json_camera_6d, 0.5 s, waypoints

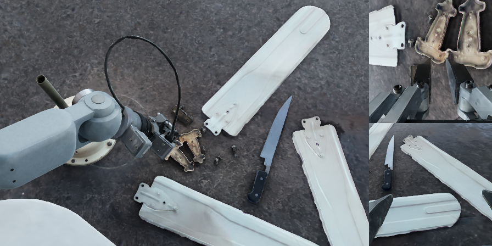R 256 309 914, 36 -46 81, 89 44 -14, 101. L -20 37 1181, 52 16 84, -61 76 23, 17. Camera 1172, 0 -35 -94
{"right": {"position": [0.256, 0.309, 0.914], "rotation": [0.299, -0.769, -0.565, 0.886, 0.444, -0.136], "gripper": 0.101}, "left": {"position": [-0.020, 0.037, 1.181], "rotation": [0.599, 0.628, -0.497, -0.606, 0.761, 0.232], "gripper": 0.017}}

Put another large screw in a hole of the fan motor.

{"right": {"position": [0.256, 0.309, 0.914], "rotation": [0.299, -0.769, -0.565, 0.886, 0.444, -0.136], "gripper": 0.101}, "left": {"position": [0.017, 0.022, 1.191], "rotation": [0.134, 0.915, -0.381, -0.913, 0.264, 0.312], "gripper": 0.017}}
